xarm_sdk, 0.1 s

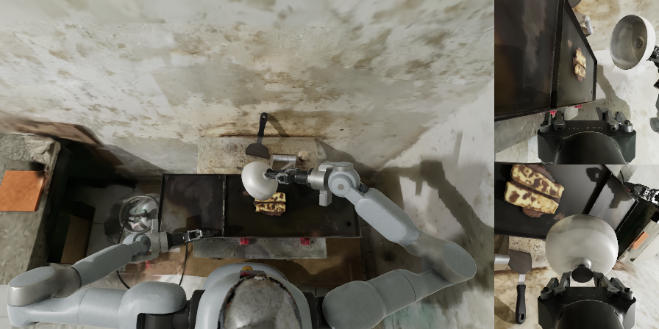R 454 -72 305, 30 74 -61, -50 66 56, 39. L 252 146 150, 23 -93 -28, 2 -28 96, 54. Camera 74 30 1326, 38 -1 -93, 1 -100 2
right.set_servo_cartesian([454.2, -71.6, 305.4, 137.6, 34.6, -170.2])
right.set_gripper_position(322)
left.set_servo_cartesian([252.2, 145.6, 150.4, 106.4, -2.5, 12.9])
left.set_gripper_position(450)

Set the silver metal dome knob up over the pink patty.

right.set_servo_cartesian([443.6, -75.7, 295.7, 144.5, 35.7, -163.3])
right.set_gripper_position(0)
left.set_servo_cartesian([232.6, 125.0, 127.0, 109.5, -3.0, 10.7])
left.set_gripper_position(449)
